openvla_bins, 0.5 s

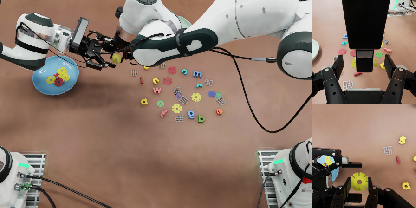R -148 -176 1061, -34 33 88, 92 32 24, 39. L -151 -174 1069, 92 32 24, -20 89 -41, 70. Camera 1083, 0 -42 -91

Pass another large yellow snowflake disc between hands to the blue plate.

128 128 129 128 128 128 0 128 129 128 129 128 129 35
